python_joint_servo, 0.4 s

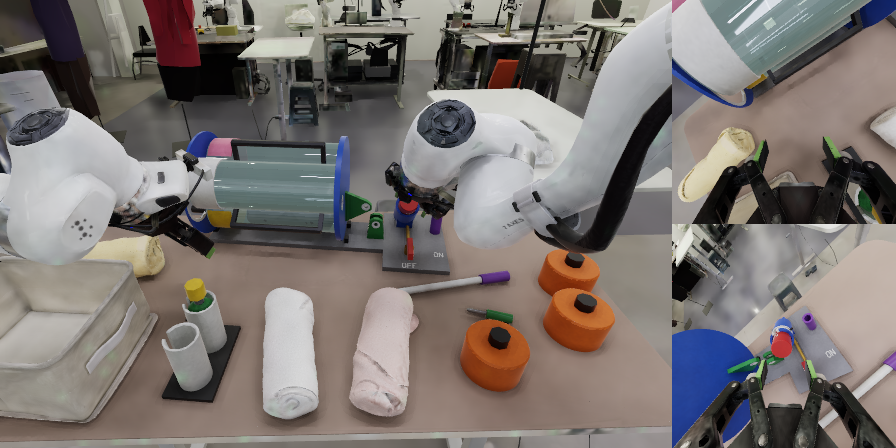R joints -1 -1 22 -132 -62 161 117, 593 -196 149, 67 -6 -74, -51 -76 -39, 65. L joints -18 -19 -1 -156 0 168 14, 479 240 132, 48 -17 -86, -52 -85 -12, 86. Camera -94 -39 568, 82 1 -57, 0 -100 -2
right.servo_j([-0.021, -0.018, 0.376, -2.302, -1.083, 2.802, 2.045])
right.gripper.move(0.065)
left.servo_j([-0.306, -0.339, -0.018, -2.726, -0.005, 2.929, 0.251])
left.gripper.move(0.086)

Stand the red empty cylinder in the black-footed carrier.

right.servo_j([-0.017, -0.003, 0.387, -2.265, -1.199, 2.762, 2.247])
